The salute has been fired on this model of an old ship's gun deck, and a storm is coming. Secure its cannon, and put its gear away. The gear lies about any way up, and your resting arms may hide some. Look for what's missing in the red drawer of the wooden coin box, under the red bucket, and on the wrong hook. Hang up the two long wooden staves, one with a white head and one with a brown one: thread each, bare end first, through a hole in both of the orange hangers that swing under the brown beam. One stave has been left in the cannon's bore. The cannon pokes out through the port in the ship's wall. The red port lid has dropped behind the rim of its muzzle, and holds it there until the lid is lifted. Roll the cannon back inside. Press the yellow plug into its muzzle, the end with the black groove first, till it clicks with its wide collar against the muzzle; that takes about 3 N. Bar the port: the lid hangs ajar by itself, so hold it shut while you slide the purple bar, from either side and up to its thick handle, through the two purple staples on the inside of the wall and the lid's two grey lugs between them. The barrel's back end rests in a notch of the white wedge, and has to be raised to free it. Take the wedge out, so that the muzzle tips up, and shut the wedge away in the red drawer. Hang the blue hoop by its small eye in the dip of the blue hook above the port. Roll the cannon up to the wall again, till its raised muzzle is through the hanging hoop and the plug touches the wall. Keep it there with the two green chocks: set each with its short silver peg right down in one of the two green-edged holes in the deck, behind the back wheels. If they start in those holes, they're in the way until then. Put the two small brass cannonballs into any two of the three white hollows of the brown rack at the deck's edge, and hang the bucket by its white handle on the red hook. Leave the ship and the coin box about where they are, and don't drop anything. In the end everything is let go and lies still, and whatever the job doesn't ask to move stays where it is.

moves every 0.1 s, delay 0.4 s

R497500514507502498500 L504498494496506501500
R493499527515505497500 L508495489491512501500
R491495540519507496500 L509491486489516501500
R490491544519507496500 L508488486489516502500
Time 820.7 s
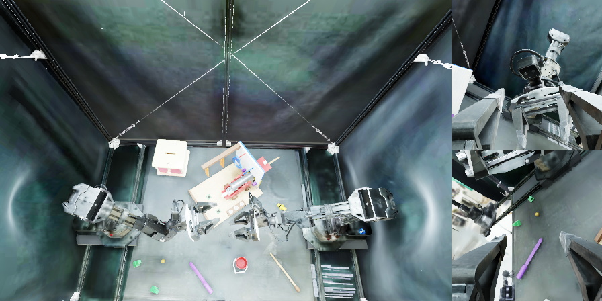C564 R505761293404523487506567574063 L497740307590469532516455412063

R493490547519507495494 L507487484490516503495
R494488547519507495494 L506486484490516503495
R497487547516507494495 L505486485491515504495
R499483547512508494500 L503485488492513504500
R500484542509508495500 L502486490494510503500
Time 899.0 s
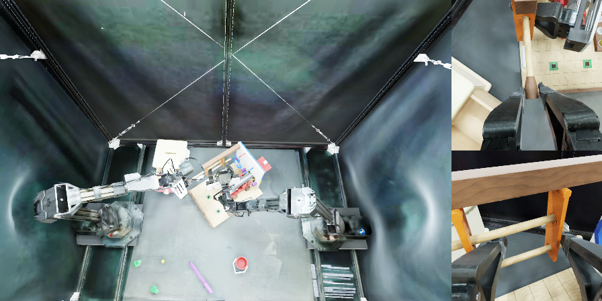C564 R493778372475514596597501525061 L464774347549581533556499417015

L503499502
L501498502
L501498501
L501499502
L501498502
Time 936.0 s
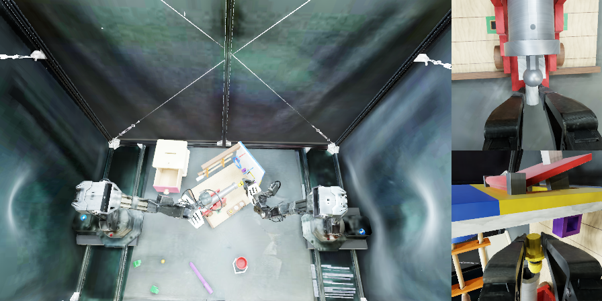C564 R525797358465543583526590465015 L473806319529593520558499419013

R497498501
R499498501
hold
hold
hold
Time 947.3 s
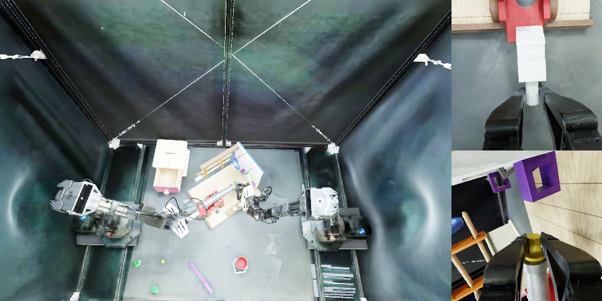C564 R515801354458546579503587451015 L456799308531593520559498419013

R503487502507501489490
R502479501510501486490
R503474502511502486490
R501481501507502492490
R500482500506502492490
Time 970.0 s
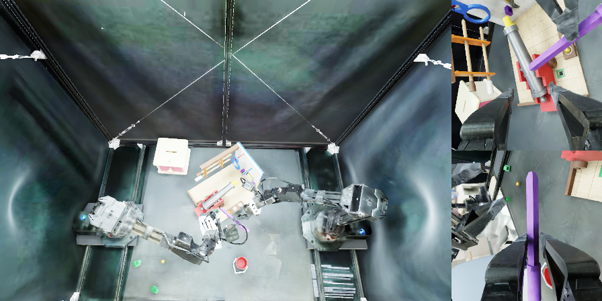C564 R510775306417546467533586539013 L496767308526564572526567431040

L521494477501512507500
L524495476502515510500
L526499476502517512500
L524501478502517511500
L516500483501512506500
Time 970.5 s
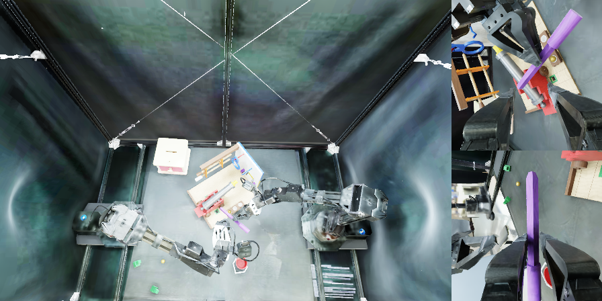C564 R510775306417546467533586539013 L506764299528566569503572430037

L514502486501511506500
L513502487501512507500
L513503487501512506500
L509500490500508503500
L508499491500507502500
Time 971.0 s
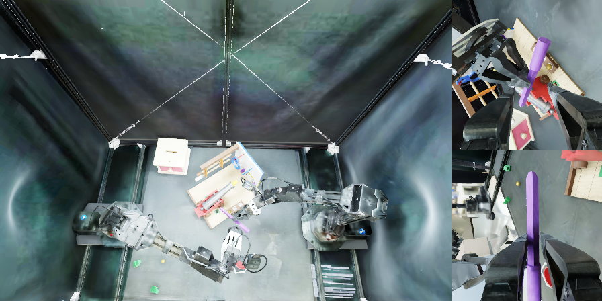C564 R510775306417546467533586539013 L515766294530569566476572435037

L508499492500507502500
L509499492500507503500
L509500493500507503500
L509499494500507503500
L507499495500505502500
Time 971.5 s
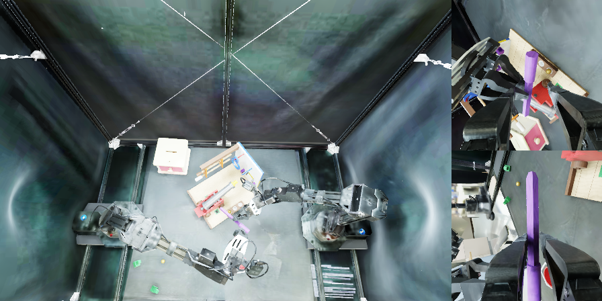C564 R510775306417546467533586539013 L518768292531571564462570440037

L505496496499503500500
L503495497
L502494498
L502494498
L502494497
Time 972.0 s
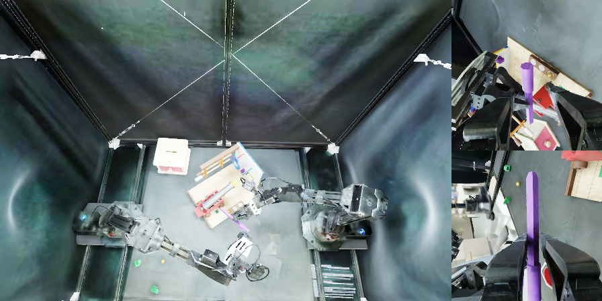C564 R510775306417546467533586539013 L521770290531572562452568445037

L502495497
L502495498
L501496498
L500496498
L500497498
L500498498
L499497499
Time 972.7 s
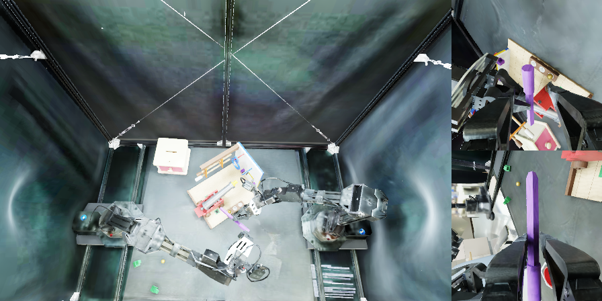C564 R510775306417546467533586539013 L521770290532573561452568444037

hold
L500498499
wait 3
L502505505502501496500
L504510509503502494500
L504514512504503494500
L503515512504502496500
L501513511503501497500
L501511511
L501510512502500499500
L501510512502500499500
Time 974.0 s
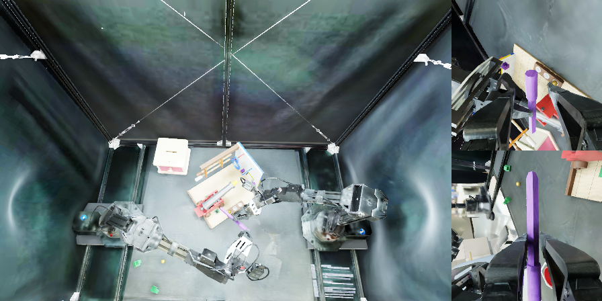C564 R510775306417546467533586539013 L523772291540568562456573448037

L501511513
L501510513502500499500
L500509512
L499507510
L499504508
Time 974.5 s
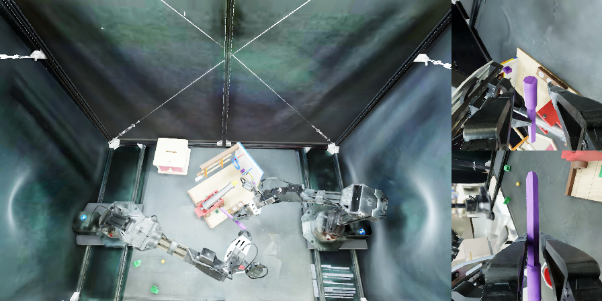C564 R510775306417546467533586539013 L525774293543565562458576450037

L498505507
L498505507
L499503506
L499502504
L500501501
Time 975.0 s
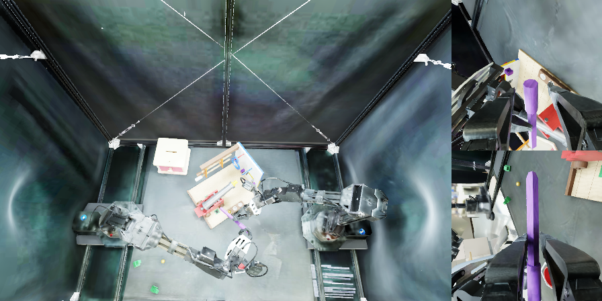C564 R510775306417546467533586539013 L525776294544564563458577451037

L500501500
hold
hold
L500501500500500500463
L500501500500500500463
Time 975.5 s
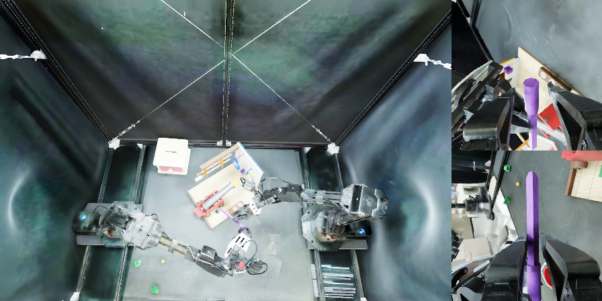C564 R510775306417546467533586539013 L525776296543564563458577451037

L500501500500500500477
L499501500500500500484
L500501500500500500484
L500500500500500500484
hold
hold
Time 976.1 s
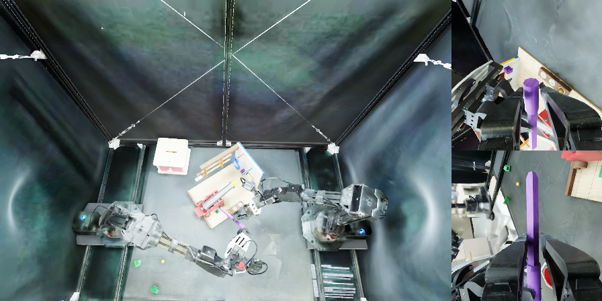C564 R510775306417546467533586539013 L525776296543564563459577451017

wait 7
R500500499500500500514
R500500499500500500514
R500500499500500500511
hold
hold
hold
hold
R513495505501499500500
R527489509502498500500
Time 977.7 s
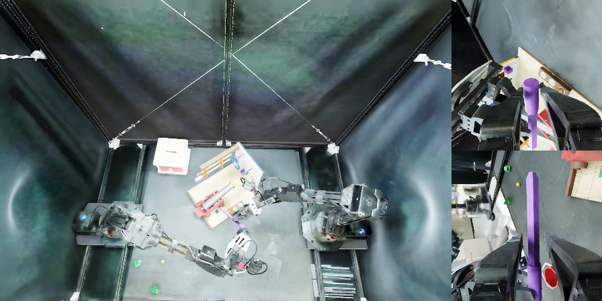C564 R510775306417546468533586539025 L525776296543564563458577451017

R535484513503499501500
R539487516507496502500
R541490514510492502500
R535495511509492501500
R533496511510491502500 L512507507501503498490
R534496510510490502500 L523515513503505496490
R535495511510491502500 L530520518504507495490
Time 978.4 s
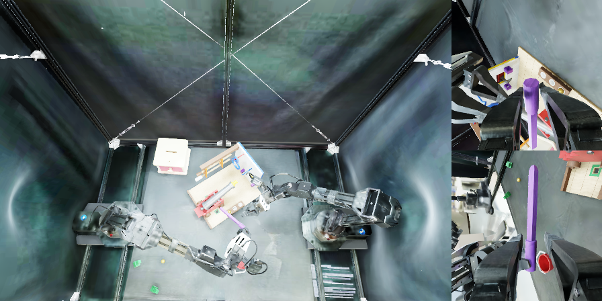C564 R521769310418546466528584546025 L525776296543564563458577451017

R535495511510491502500 L532526521505507496490
R536496510511491502500 L533527521505508496490
R535496511510492502500 L532526518505508496490
R533497511510491502500 L533523518505507495490
R532498511509491502500 L535522517505508494490
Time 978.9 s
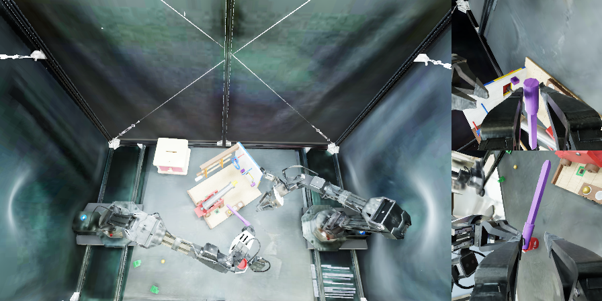C564 R536765316421549462516576564025 L533780301552559562459581457017

R529497512509491502500 L535519517504508493490
R526498516510491503500 L534520519504507494490
R524501519511490503500 L535520520504507494490
R519502517509492502500 L529516517503506495490
R517508522510491503500 L522512516501504497490
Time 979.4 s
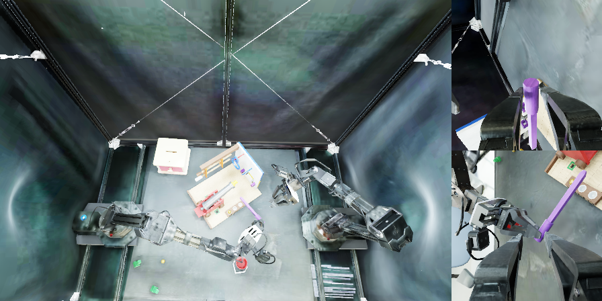C564 R550763320426552459503564577025 L546790309562551559460586468017

R516514526512489504500 L517509515
R512521533513489504500 L516508514
R506524534513489503500 L515507515
R502520526509492502500 L511506513
R499521525508493502500 L507503506
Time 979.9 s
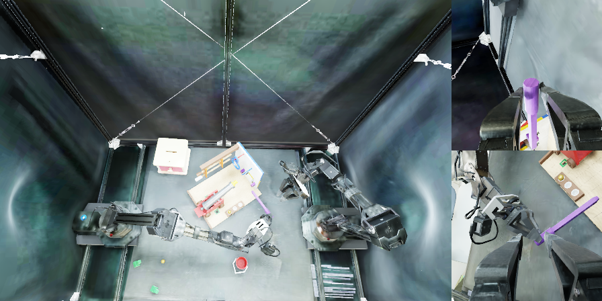C564 R559766328430557457485547587025 L557797316569546556462589474017

R496525528509492503500 L504501503
R495526529508493503500 L503500499
R495527529509492502500 L503501499
R494528529510492502500 L503501499
R494526527509492502500 L503500499
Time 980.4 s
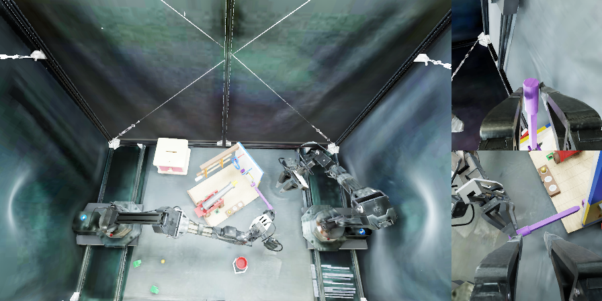C564 R560775340434561457469530590025 L560799321569545556462589474017

R493527526509491503500 L502499499
R493528527510490503500
R493526525509491503500
R491525526508492502500
R489523527507493502500
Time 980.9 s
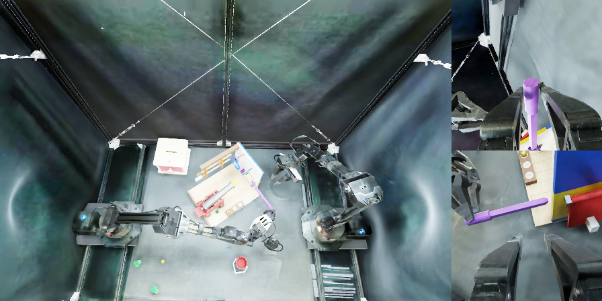C564 R557787353437565458456514589025 L560799320569545556463589474017

R489518523506494501500
R487512519503497501500
R486507516
R486505514
R488503512
